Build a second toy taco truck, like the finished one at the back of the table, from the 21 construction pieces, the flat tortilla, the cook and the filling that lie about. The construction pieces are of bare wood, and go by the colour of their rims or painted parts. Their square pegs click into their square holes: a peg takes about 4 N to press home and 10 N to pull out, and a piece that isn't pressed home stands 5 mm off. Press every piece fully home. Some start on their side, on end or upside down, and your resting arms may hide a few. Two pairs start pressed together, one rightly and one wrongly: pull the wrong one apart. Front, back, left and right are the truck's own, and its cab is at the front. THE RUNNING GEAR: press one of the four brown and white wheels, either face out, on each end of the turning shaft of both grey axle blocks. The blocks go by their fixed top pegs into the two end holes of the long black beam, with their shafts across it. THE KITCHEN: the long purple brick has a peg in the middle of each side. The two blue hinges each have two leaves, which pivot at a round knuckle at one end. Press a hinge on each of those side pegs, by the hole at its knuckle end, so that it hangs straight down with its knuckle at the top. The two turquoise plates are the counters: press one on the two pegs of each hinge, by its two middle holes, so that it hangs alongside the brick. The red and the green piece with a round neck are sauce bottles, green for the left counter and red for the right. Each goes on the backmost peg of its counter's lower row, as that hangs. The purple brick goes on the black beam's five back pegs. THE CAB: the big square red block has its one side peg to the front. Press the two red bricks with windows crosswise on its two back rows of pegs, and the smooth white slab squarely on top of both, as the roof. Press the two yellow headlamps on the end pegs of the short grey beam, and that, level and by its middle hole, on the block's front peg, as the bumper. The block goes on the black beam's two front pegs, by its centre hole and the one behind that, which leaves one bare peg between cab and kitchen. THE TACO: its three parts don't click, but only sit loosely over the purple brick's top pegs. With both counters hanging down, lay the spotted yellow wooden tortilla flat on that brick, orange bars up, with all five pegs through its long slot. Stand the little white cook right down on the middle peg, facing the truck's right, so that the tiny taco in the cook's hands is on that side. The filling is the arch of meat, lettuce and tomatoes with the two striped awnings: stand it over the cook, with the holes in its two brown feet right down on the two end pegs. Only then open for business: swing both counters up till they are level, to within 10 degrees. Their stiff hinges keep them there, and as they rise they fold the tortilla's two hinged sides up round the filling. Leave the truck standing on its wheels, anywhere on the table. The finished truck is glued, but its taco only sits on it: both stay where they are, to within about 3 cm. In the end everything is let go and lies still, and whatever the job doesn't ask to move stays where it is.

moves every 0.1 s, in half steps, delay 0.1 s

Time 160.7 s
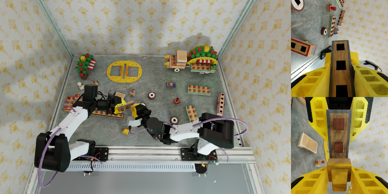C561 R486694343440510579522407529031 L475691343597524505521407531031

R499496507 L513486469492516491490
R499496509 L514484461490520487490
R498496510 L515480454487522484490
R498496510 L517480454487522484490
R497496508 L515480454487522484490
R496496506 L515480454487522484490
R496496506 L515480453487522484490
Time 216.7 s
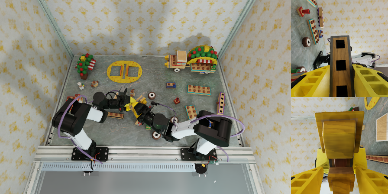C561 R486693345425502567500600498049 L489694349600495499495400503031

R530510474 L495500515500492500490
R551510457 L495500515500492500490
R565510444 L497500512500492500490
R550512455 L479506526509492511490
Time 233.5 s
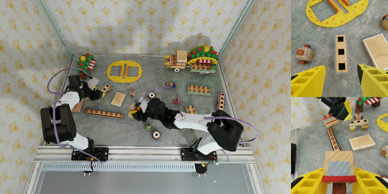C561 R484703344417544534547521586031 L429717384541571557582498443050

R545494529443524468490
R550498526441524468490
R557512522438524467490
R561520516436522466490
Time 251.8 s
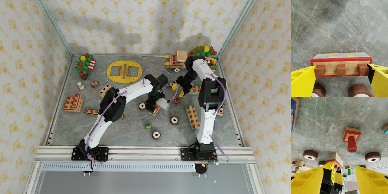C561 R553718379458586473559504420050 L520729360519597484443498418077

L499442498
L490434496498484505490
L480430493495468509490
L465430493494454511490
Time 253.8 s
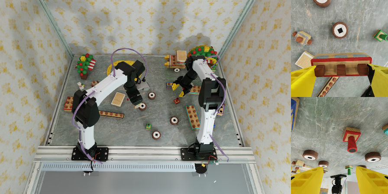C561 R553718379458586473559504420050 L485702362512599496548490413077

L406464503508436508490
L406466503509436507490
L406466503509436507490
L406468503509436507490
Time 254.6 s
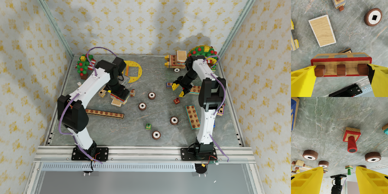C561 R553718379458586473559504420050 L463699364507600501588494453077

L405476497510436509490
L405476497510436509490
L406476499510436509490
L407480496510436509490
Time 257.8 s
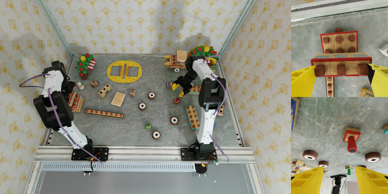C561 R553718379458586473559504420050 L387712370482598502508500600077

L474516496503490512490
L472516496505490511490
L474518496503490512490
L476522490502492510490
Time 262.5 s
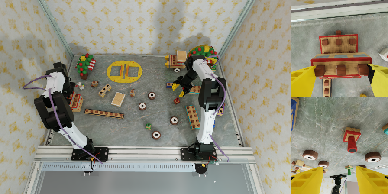C561 R553718379458586473559504420050 L387714370477597503504498600077

L479496491499496507490
L476500490499496507490
L479502491499498507490
L480508493499498507490
L480512493499498507490
L482518493499498507490
L482524493499498507490
L483524490499496507490
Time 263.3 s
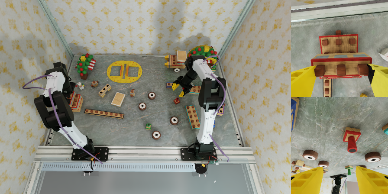C561 R553718379458586473559504420050 L386714370477597503505498600077

L485528489498496505490
L486532488498496505490
L487532490498496505490
L489534489498496505490
L489534489496496506490
L489534489496496506490
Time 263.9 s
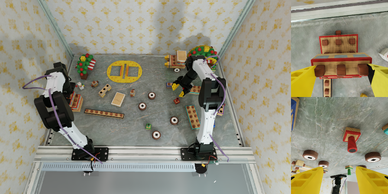C561 R553718379458586473559504420050 L387714370477597503505498600077

L489534489496496506490
L486534488496496506490
L486534488496496506490
L486534488496496506490
L489534489496496506490
L487534490496496506490
L487534490496496506490
L486534488496496506490
L487534490496496506490
L487534490496496506490
L487534490496496506490
L484540487495494509490
L483544485494494511490
L482544484493494509490
L483550485493494509490
L486550487493494505490
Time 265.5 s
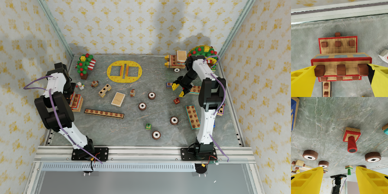C561 R553718379458586473559504420050 L386716370475597503505499600077

L483526496501494508490
L484518494500494506490
L484510494501494508490
L483510492501494508490
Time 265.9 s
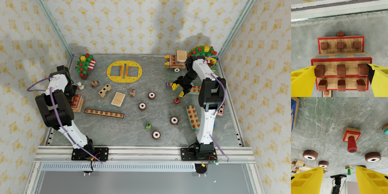C561 R553718379458586473559504420050 L386721369475597501505501600077

L483510492501494508490
L485510491500494506490
L485510491500494506490
L485508491500494506490
L485508491500494506490
L485508491500494506490
L485508491500494506490
L485508491500494506490
L485508491500494506490
L485508491500494506490
L485508491500494506490
L485508491500494506490
L485508491500494506490
L485508491500494506490
L485508491500494506490
L485512491499494507490
L485516489498494505490
L485516489498494505490
L485516491498494505490
L485516489498494505490
L485516489498494505490
L485516491498494505490
L485516491498494505490
L485516491498494505490
L485516489498494505490
L485516491498494505490
L485516491498494505490
L485516491498494505490
L485516491498494505490
L485516489498494505490
L492530482494494502490
L499546472493496499490
L507558465487496495490
L513564458483496490490
L518570451476496484490
L525580442473496481490
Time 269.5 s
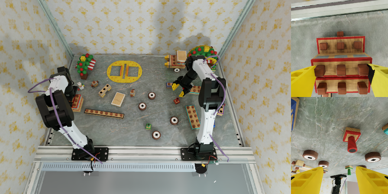C561 R553718379458586473559504420050 L386722369475597502505499600077

L529586436467496479490
L536596426463494474490
L536596426460496473490
L535590429459496476490
L535590429462494473490
L534590427463494470490
L534590427468494470490
L536588426471494473490
L536588426470494476490
L538590425468494481490
L537590428463496479490
L538590430458496479490
L527578441466496482490
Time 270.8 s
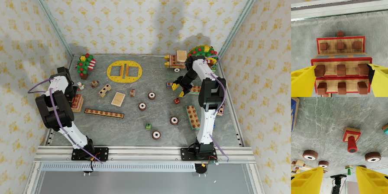C561 R553718379458586473559504420050 L386722369475597503505498600077

L516564450476494484490
L510550461483496490490
L501538471487496495490
L491524484494496500490
L482506494501494508490
L484510494500496506490
L485510491500496504490
L485510489498496505490
L485510491498494505490
L485510491498494505490
L485510491498496505490
L485510491498496505490
L485510491498496505490
L485510491498494505490
L485510491498494505490
L485510491498496505490
L485510491498496505490
L485510491498496505490
L485490491498496505490
L487468490498494505490
L486446493500494504490
L486426493500496506490
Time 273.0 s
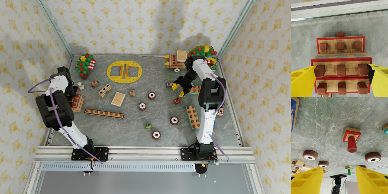C561 R553718379458586473559504420050 L386721369475597502505500600077

L486402467502510506490
L488388436502524504490
L495394406502534504490
L503410394503538503490
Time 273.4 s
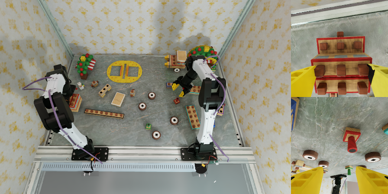C561 R553718379458586473559504420050 L385713366475597502510501599077

L513440397501540502490
L517472402496542502490
L517486408499542503490
L516488419502540504490
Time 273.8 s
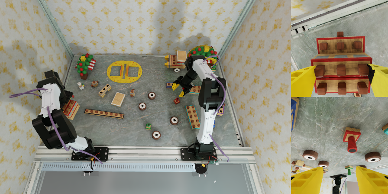C561 R553718379458586473559504420050 L387707350477597505527501596077

L509490444507534506490
L505496465509530507490
L503506477509526507490
L501508482510522509490
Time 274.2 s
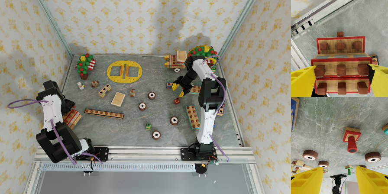C561 R553718379458586473559504420050 L391710338481598505542504591077

L496504491515520511490
L492502492518520512490
L487504501518514512490
L485508511518510512490
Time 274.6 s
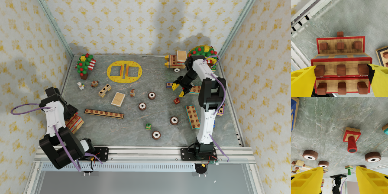C561 R553718379458586473559504420050 L393715333482598505550504586077

L482512519518506512490
L481510521518504512490
L479500522518502512490
L480494524518500512490
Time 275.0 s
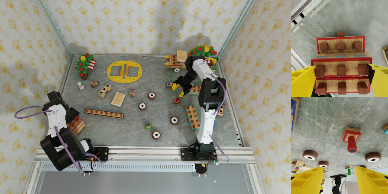C561 R553718379458586473559504420050 L394720332482598506553504585077

L481496521515500511490
L481502521515500511490
L481508521515500511490
L481508521515500511490
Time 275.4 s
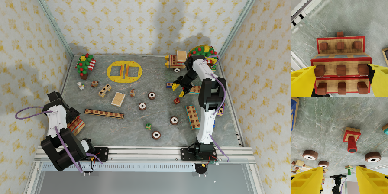C561 R553718379458586473559504420050 L394720332482598507553504584077

L481510521515500509490
L479514522513500510490
L479516522513500510490
L479516522513500510490
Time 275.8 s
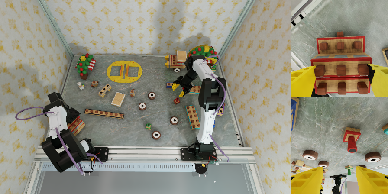C561 R553718379458586473559504420050 L394721332481598509553503584077

L480514524513500510490
L478516525513500510490
L478516525513500510490
L478516525513500510490
L478516525513500510490
L478516525513500510490
L478516525513500510490
L478516525513500510490
L478516525513500510490
L478516525513500510490
L478516525513500510490
L478516525513500510490
L478516525513500510490
L478516525513498510490
L478516525513500510490
L481514517510498509490
L483514511508498508490
L485512506505496507490
L487512501502496506490
L490512496500496506490
L491510493500496504490
L491512493498496505517
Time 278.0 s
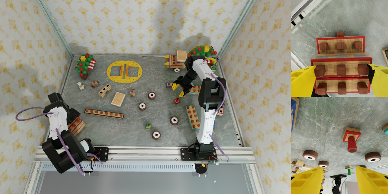C561 R553718379458586473559504420050 L394721332481598509554503584077

L491512493498496505517
L491512493498496505515
L491510495500496506500
L491510493499496507500
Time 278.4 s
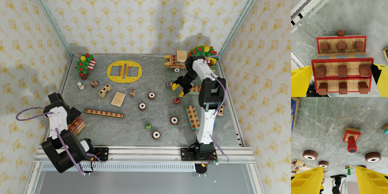C561 R553718379458586473559504420050 L394721332481598509554503584092

L489510494499496507500
L491510493498496505500
L491510493498496505500
L491510493499496507500
L491510493499496507500
L491510493498496505500
L491510493498496505500
L491510493498496505500
L491510493499496507500
L491510493499496507500
L491510493498496505500
L491510493498496505500
L491510493498496505500
L489510494499496507500
L495488493499496507500
L501466491499496507500
L506446489498494505500
L509426490500496506500
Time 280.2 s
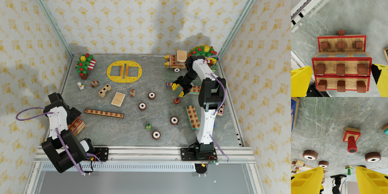C561 R553718379458586473559504420050 L394721331482598507553504585092

L525422507500510506500
L546428517498524505500
L540448513497520503500
L542466517494522502500
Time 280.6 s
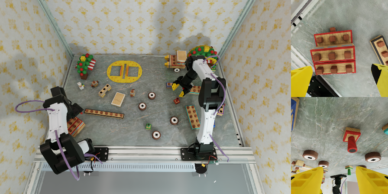C561 R553718379458586473559504420050 L400712335483598509562504578092

L547478524493524503500
L541480526494522502500
L543480536499524503500
L545480540499524503500
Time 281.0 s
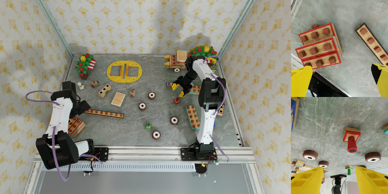C561 R553718379458586473559504420050 L408711339486599506574506567092

L541482535501522502500
L545484540501524502500
L549486544500526500500
L543486540502524499500
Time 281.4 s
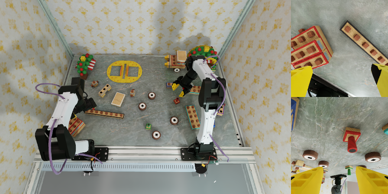C561 R553718379458586473559504420050 L416711345487599505583508555092

L547488545501526497500
L552490550503530497500
L546488548503528497500
L554492551503534497500
